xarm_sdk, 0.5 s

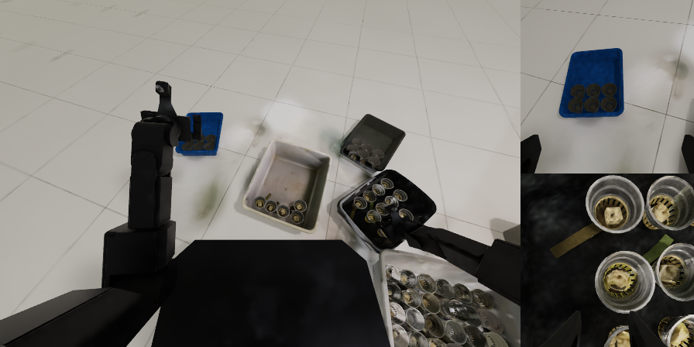R 394 -496 109, 51 9 -86, 42 -89 15, 33. L 609 270 475, 84 10 -53, 3 -99 -14, 99. Base. Camera 219 26 833, 50 0 -87, 0 -100 0
right.set_servo_cartesian([394.5, -496.2, 109.2, 169.8, -29.7, 30.2])
right.set_gripper_position(280)
left.set_servo_cartesian([609.2, 269.9, 474.8, -165.4, -56.9, -10.6])
left.set_gripper_position(842)
base.move(0.0, 0.0, 0.0)

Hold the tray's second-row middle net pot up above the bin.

right.set_servo_cartesian([395.8, -489.9, 105.4, 170.2, -29.7, 30.4])
right.set_gripper_position(293)
left.set_servo_cartesian([609.2, 269.7, 474.6, -165.4, -56.9, -10.6])
left.set_gripper_position(847)
